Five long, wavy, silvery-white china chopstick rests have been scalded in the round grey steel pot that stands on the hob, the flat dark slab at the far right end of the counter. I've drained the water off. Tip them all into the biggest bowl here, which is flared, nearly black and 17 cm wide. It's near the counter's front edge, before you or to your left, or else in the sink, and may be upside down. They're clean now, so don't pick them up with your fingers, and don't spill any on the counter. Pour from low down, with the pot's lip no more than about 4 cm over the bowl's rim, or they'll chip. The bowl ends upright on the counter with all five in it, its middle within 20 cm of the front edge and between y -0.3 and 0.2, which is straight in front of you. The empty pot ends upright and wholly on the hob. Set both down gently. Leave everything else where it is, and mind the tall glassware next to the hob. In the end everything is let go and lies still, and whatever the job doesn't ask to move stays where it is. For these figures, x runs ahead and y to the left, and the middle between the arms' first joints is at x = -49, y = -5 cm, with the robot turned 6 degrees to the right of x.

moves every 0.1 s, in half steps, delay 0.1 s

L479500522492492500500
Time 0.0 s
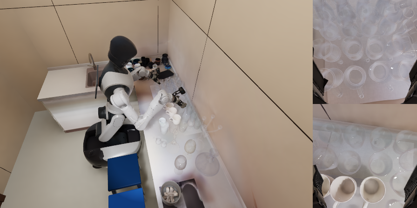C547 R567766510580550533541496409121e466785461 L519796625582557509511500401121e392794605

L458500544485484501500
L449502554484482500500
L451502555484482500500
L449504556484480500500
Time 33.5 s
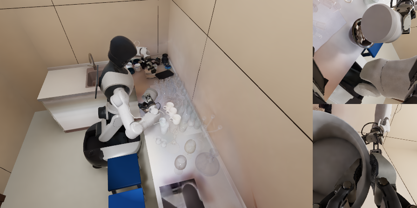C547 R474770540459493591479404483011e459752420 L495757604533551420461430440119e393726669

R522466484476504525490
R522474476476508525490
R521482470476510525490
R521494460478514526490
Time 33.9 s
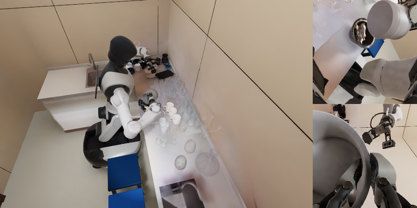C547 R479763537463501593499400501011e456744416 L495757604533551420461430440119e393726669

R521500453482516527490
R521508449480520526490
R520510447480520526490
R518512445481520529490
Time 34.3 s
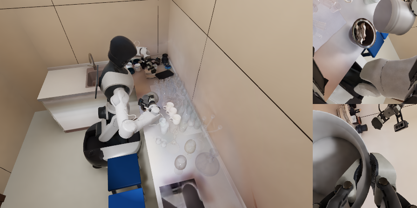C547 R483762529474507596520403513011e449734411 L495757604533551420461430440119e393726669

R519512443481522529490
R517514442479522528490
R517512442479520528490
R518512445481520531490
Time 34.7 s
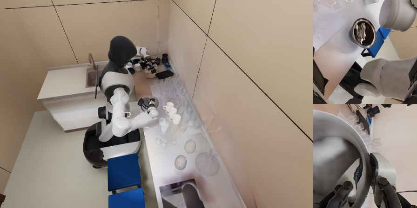C547 R487764519486516598543412520011e440723409 L495757604533551420461430440119e393726669

R520510445481522529490
R518510445482522527490e464446504
R519508443482522527490e468446507
R515512442481522529490
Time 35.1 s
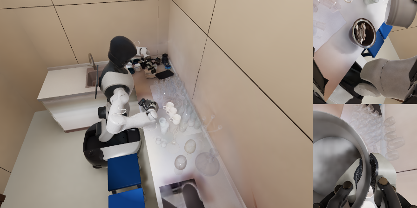C547 R491765509497526597563426522011e432714409 L495757604533551420461430440119e393726669

R515512442484524527490
R515512440488526526490
R514512438492528527490
R510514435494530525490
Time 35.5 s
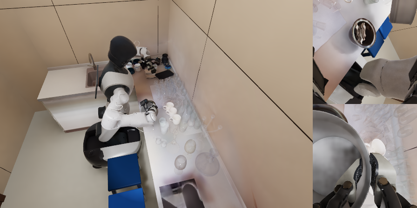C547 R495767499507535593580442516011e426705411 L495757604533551420461430440119e393726669

R511514433495532523490
R509516432495534521490
R509516432497534522490
R506516434497534524490
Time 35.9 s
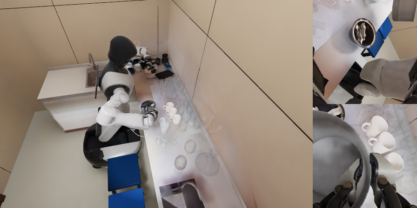C547 R498769486522539589590456497010e420698414 L495757604533551420461430440119e393726669

R507516432497534524490
R507514432497534522490
R507514432497534522490
R506514434497534522490
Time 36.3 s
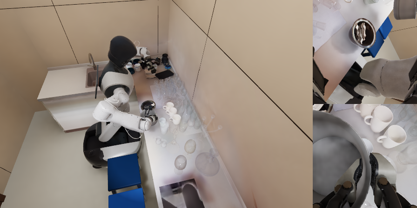C547 R501772474537545581592471475010e416692418 L495757604533551420461430440119e393726669

R506514434497534522490
R504514433497534522490
R505512431497534522490
R504512437500532520490
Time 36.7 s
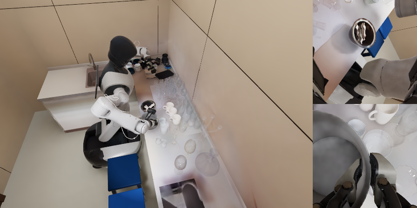C547 R504775461548553570586484452010e415687421 L495757604533551420461430440119e393726669

R503510447499526516490
R501508457499520514490
R501502476498510508490
R500502480499508506490
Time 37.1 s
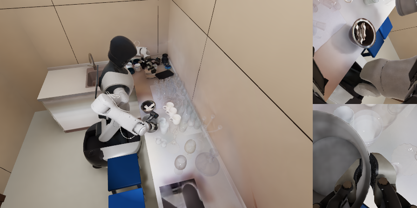C547 R505778452553559561578493438010e416683424 L495757604533551420461430440119e393726669

R501502478501510506490
R501502476499510506490
R500500480499510506490
R502500480499508506490
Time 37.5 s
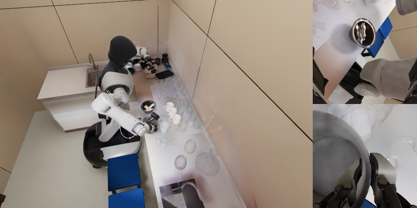C547 R506778448555561557574496433010e417682425 L495757604533551420461430440119e393726669

R502500482499508506490
R502500482501508504490
R501498486502506502490
R500498490
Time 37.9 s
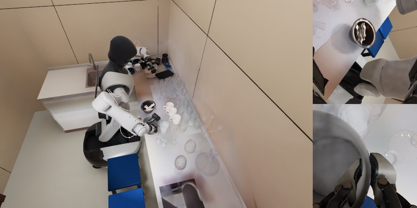C547 R507779446556563554570498429010e417680426 L495757604533551420461430440119e393726669

R497498493
R499498494
R499498496
R499498496
R499498496
R499498496
hold
